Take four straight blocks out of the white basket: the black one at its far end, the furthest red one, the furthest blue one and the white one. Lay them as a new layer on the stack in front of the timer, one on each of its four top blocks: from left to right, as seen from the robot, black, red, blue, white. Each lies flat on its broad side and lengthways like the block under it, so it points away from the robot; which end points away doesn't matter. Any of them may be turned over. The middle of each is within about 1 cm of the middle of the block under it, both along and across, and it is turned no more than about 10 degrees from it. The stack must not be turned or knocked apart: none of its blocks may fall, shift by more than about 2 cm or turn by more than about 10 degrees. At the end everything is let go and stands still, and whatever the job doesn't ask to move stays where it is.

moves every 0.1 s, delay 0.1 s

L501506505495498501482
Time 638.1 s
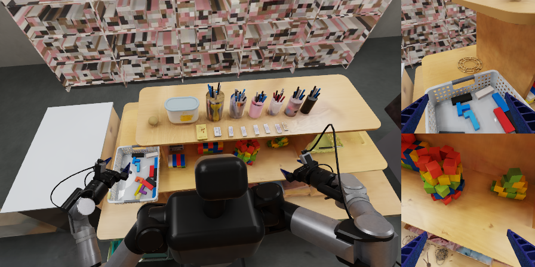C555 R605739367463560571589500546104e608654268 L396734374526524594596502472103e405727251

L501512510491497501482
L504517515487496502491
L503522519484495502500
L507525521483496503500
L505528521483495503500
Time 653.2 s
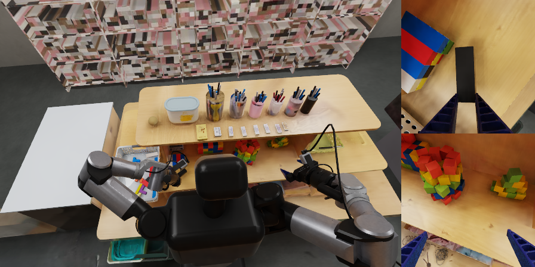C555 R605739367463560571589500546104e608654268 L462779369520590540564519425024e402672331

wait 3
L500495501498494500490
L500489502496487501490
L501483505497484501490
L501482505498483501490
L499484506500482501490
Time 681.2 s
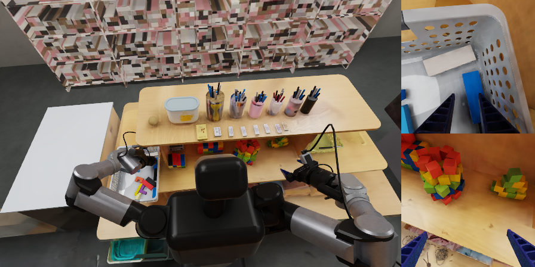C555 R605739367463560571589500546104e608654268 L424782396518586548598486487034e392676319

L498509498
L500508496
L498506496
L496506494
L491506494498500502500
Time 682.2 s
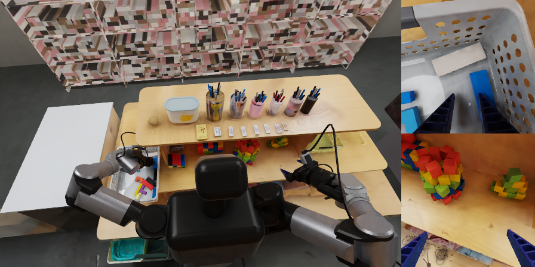C555 R605739367463560571589500546104e608654268 L420784396517586548598489485034e392676319

L483506493497499505500
L485505493497499505500
L488501497498500504500
L490498501499500503500
L493495501
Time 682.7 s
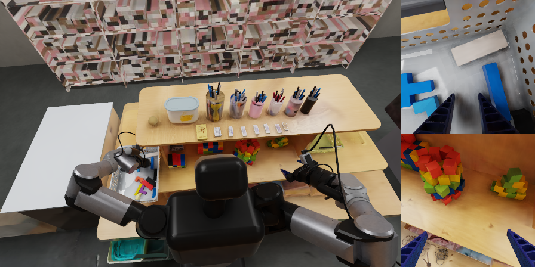C555 R605739367463560571589500546104e608654268 L413786394510589544599496486034e392676319

L498491501
L505490495500497501500
L511491491499495502500
L512494490499496502500
L509495492499496502500
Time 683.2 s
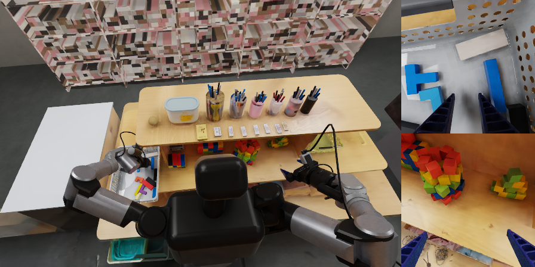C555 R605739367463560571589500546104e608654268 L414782391504590543600500493034e392674317

L508496493499497502500
L507496497
L506498497500498501500
L505498497500495502500
L507499497499496502500
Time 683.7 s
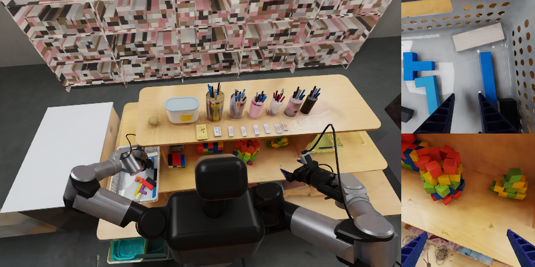C555 R605739367463560571589500546104e608654268 L416781388497591542600503501034e393673317

L507499498499496502500
L505498498499496502500
L505498498500498501500
L503499500
L502499500
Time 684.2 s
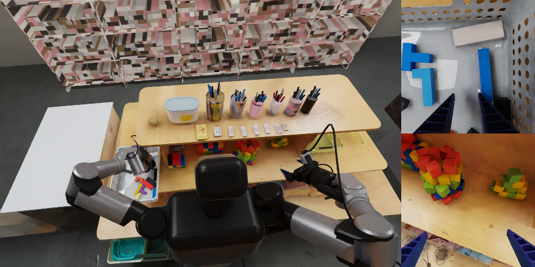C555 R605739367463560571589500546104e608654268 L417781387493591540600505506033e394673319

hold
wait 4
L502500507502498499500
L503500512505497498500
L502501511505497498500
L502502507503498499500
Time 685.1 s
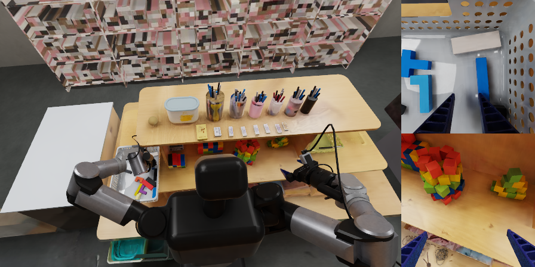C555 R605739367463560571589500546104e608654268 L418781390493589544599503510033e394673320

L502501506502499499500
L502501506502498499500
L501501506
L501501505502499499500
L500501505
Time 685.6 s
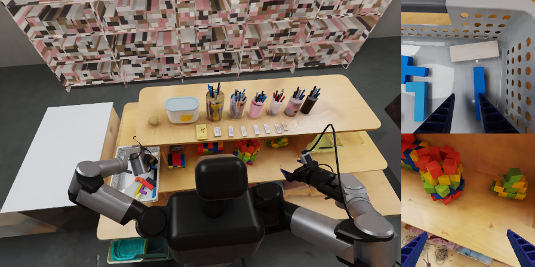C555 R605739367463560571589500546104e608654268 L419781394493587548599501513033e394674322

L500502504501499499500
L501501503
hold
hold
hold
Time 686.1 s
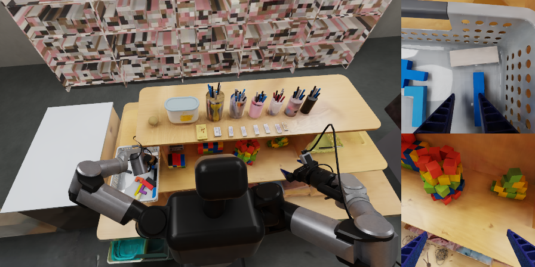C555 R605739367463560571589500546104e608654268 L419781395493587549599500514033e394675322

L504503499501499492500
L508506499502498484500
L501507498501498490500
L497508497
L497510495
L496513492
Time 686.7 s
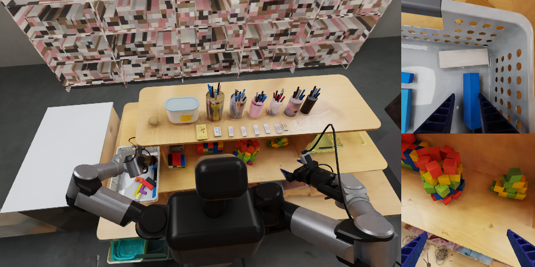C555 R605739367463560571589500546104e608654268 L422782396505585553598485514034e392676319

L493513490
L494508493
L492502497499500502500
L488501497498499503500
L486499499497499504500
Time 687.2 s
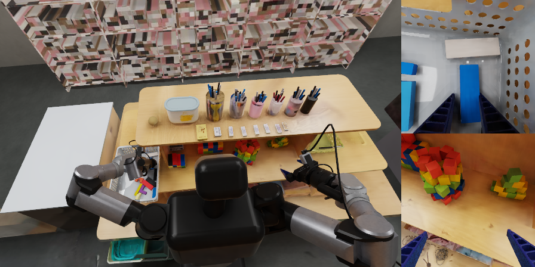C555 R605739367463560571589500546104e608654268 L419786392503587550598488515034e392677319

L486499499497500504500
L487499500498500504500
L486500499498500504500
L487500499497500504500
L487499498497499504500
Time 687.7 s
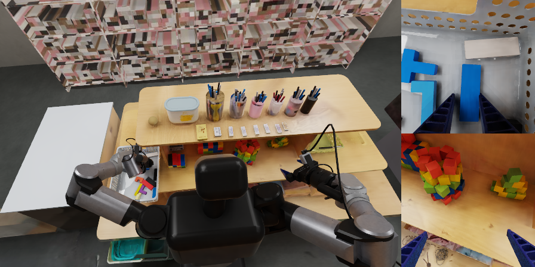C555 R605739367463560571589500546104e608654268 L413786392498589546599495515034e392676319

L492495500
L496491500
L503490496500500501500
L508493492499500502500
L511495492498501502500
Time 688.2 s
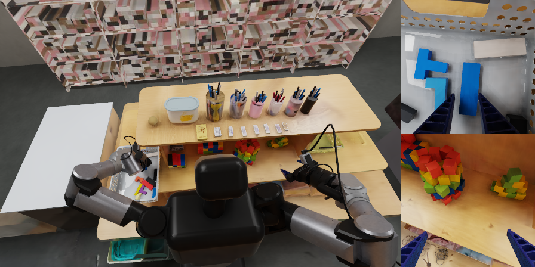C555 R605739367463560571589500546104e608654268 L411783390494590544599499517034e393674318

L509494495
L507495496499500501500
L504497497
L505498497500500501500
L505499497499500502500
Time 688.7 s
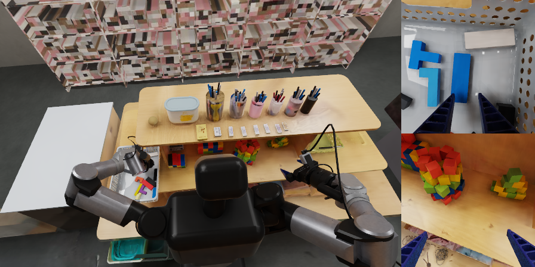C555 R605739367463560571589500546104e608654268 L415781388492591542599502516034e393673319

L506499497498501502500
L505499498499501502500
L504500498499500502500
L503500499
hold
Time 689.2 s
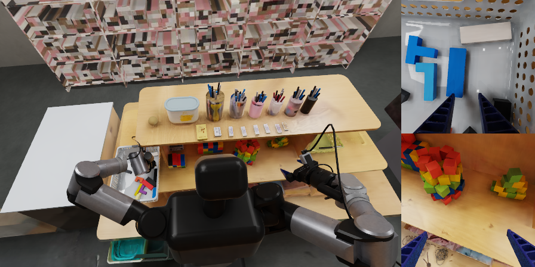C555 R605739367463560571589500546104e608654268 L417781386489591539599505516034e395673321

hold
hold
L496500500500503504500
L491502500500506508500
L489504500499507509500
L489505499498506509500
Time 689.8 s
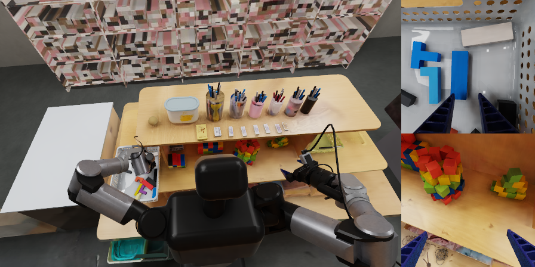C555 R605739367463560571589500546104e608654268 L414781387483590540599514509034e395673323

L491507499499503506500
L494510498
L496509498
L498507499
L499504499500500500466
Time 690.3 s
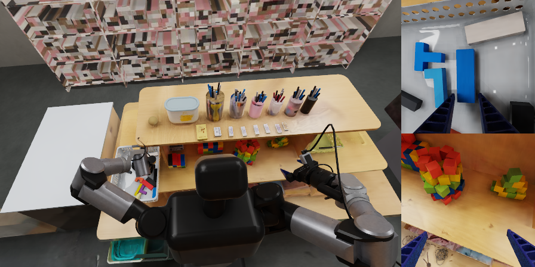C555 R605739367463560571589500546104e608654268 L412784387480590540598519506034e396674325

L499502499500500500466
L499502499500500500476
L499502499500500500476
L499501498499500500476
L499497498
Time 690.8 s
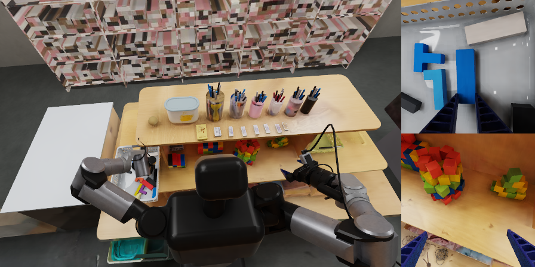C555 R605739367463560571589500546104e608654268 L412785387480589540598520506024e396674325

L499492499
L500484501
L500479501
L500486502
L501494503
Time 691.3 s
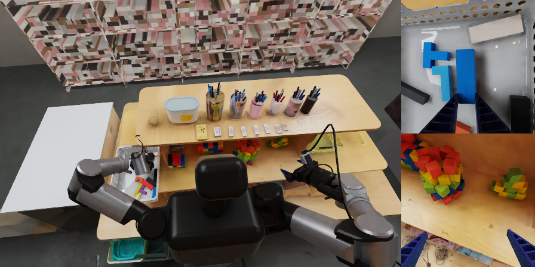C555 R605739367463560571589500546104e608654268 L412779386480590539598519506024e396672322

L501498502
L501498502
L501498502
L501498502
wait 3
L504493490500497502490
L509485480500495504490
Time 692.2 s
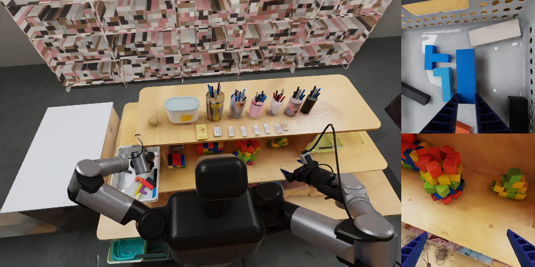C555 R605739367463560571589500546104e608654268 L412777385477589538597521509024e396670322

L518479473500494505490
L521476469500493505490
L524479472500495505490
L524482477500495505490
L523484481500496504490
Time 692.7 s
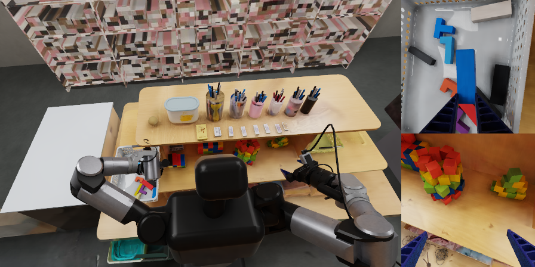C555 R605739367463560571589500546104e608654268 L423767370464587534593530521024e402666326

L526487485500498504490
L530490487500499504490
L530492490501500503490
L531496498
L534499504500503500490
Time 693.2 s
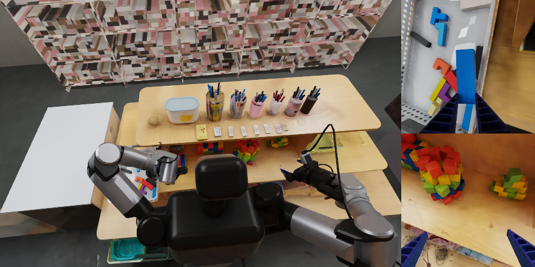C555 R605739367463560571589500546104e608654268 L436762365458585533590535524024e415661337

L532499507500503499490
L530501511500503498490
L531503517500504498490
L531505518499504497490
L528507521499504497490
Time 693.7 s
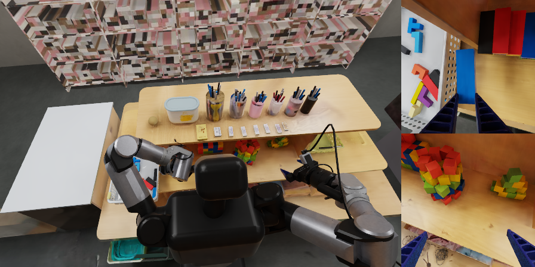C555 R605739367463560571589500546104e608654268 L452763371462586535593534518024e427661345

L526509524499504497490
L524509523499504497490e507516511
L513505513e500514507
L508506511499501498490
L509508514499502498490
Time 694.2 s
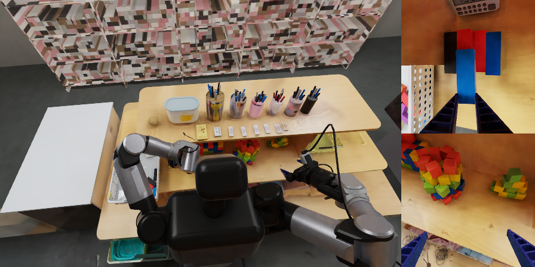C555 R605739367463560571589500546104e608654268 L463766381468588536595530511024e432667350

L509507515500501498490
L507506512499501498490
L505505509
L502505506e496512504
L499506504e494513503
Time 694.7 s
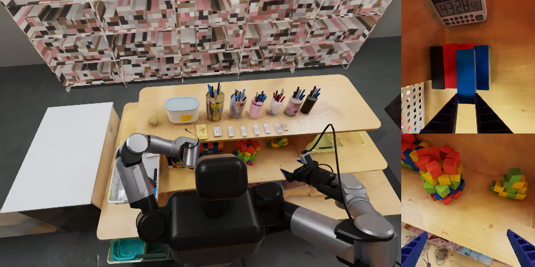C555 R605739367463560571589500546104e608654268 L466769387471589536596528508024e433670352

L497506503
L498504504
L498504504
L498505503
L497506503
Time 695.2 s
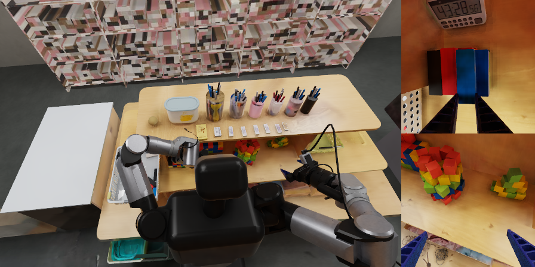C555 R605739367463560571589500546104e608654268 L465771389472589536596527508024e432673352

L497504502e495509502
L498503501e495508501
hold
hold
hold
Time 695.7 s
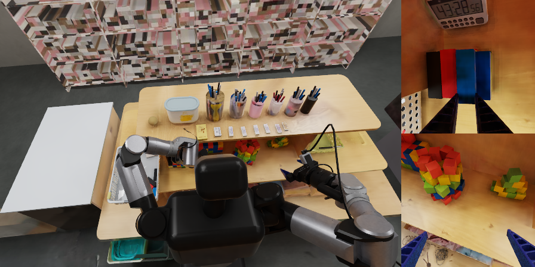C555 R605739367463560571589500546104e608654268 L465772389472589535596527508024e431676353

hold
L498502501
L497504501
L497504501
L497503500
L498502500500499500514
L498501500500499500511e497505501
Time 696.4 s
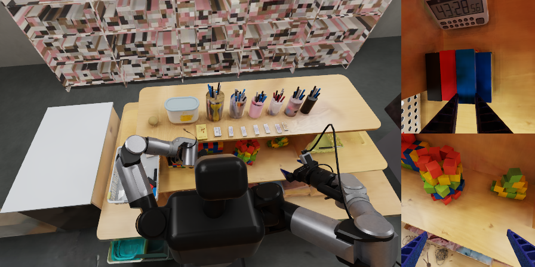C555 R605739367463560571589500546104e608654268 L464773390472589536596527508024e430676353

L499501500500499500508
hold
hold
hold
L501496496
L502491493
